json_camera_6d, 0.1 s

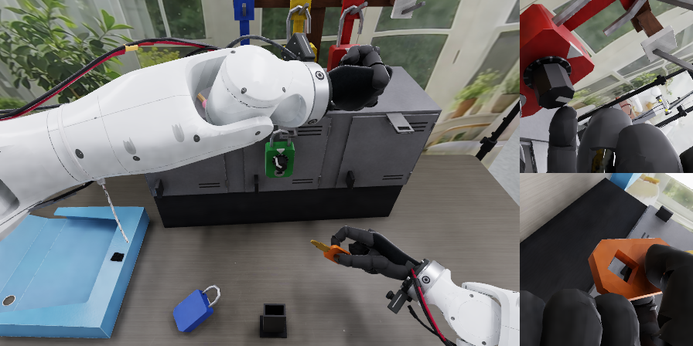R 149 156 602, -99 12 -1, 8 55 -83, 4, tips -24 -146 194, -15 -148 186, -16 -120 109, -5 -119 103, 9 -115 89. L 149 -167 510, -1 -58 82, 100 -1 1, 32, tips -36 153 178, -21 182 176, -9 140 101, 4 137 77, 16 137 66. Camera 697, 0 -73 -69
{"right": {"position": [0.149, 0.156, 0.602], "rotation": [0.095, 0.826, 0.556, 0.079, 0.550, -0.831], "gripper": 0.004, "thumb": [-0.024, -0.146, 0.194], "index": [-0.015, -0.148, 0.186], "middle": [-0.016, -0.120, 0.109], "ring": [-0.005, -0.119, 0.103], "little": [0.009, -0.115, 0.089]}, "left": {"position": [0.149, -0.167, 0.510], "rotation": [-0.005, -0.816, -0.577, 1.000, -0.013, 0.008], "gripper": 0.032, "thumb": [-0.036, 0.153, 0.178], "index": [-0.021, 0.182, 0.176], "middle": [-0.009, 0.140, 0.101], "ring": [0.004, 0.137, 0.077], "little": [0.016, 0.137, 0.066]}}

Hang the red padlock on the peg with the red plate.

{"right": {"position": [0.149, 0.156, 0.603], "rotation": [0.095, 0.826, 0.555, 0.080, 0.549, -0.832], "gripper": 0.000, "thumb": [-0.024, -0.146, 0.194], "index": [-0.015, -0.148, 0.187], "middle": [-0.016, -0.120, 0.109], "ring": [-0.005, -0.119, 0.103], "little": [0.009, -0.115, 0.089]}, "left": {"position": [0.149, -0.175, 0.505], "rotation": [0.356, -0.759, -0.545, 0.934, 0.277, 0.226], "gripper": 0.034, "thumb": [-0.035, 0.153, 0.178], "index": [-0.020, 0.181, 0.176], "middle": [-0.009, 0.140, 0.101], "ring": [0.004, 0.137, 0.077], "little": [0.016, 0.137, 0.066]}}
